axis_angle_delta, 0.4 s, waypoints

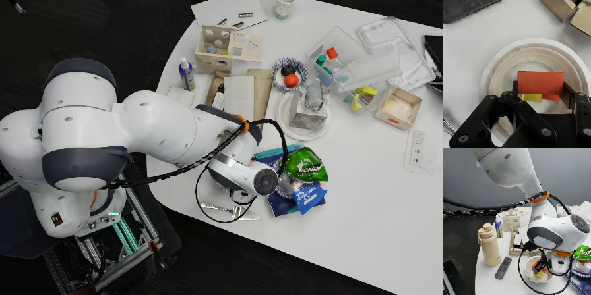R 437 -153 58, 1 35 -94, 100 -2 0, 60. Camera 280 -306 1076, 15 23 -96, 84 -55 0

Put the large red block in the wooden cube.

position: -0.1 0.2 0.3; rotation: 0.01 -0.30 -0.95 0.4; gripper: 7.1
